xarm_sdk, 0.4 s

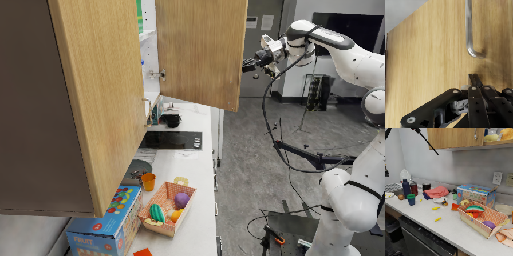R 429 -357 675, 85 33 -40, -36 93 0, 0. Camera 360 767 925, 20 -88 -43, -97 -22 0
arm.set_servo_cartesian([428.6, -356.7, 675.1, -179.8, 66.2, -158.8])
arm.set_gripper_position(0)

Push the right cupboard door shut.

arm.set_servo_cartesian([476.6, -234.7, 671.3, -179.9, 68.8, -154.2])
arm.set_gripper_position(3)
